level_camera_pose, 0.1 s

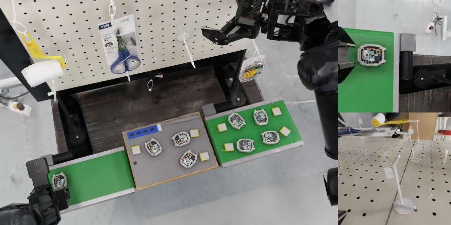R 72 604 518, -94 14 32, 30 -13 95, 107. L -329 1092 232, -12 91 40, 96 0 29, 24. Camera 1198, 0 91 42, 100 0 0
R518651379406514532530487595107 L418773308488591540596500529024

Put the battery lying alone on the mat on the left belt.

L418774308489591541596500528003
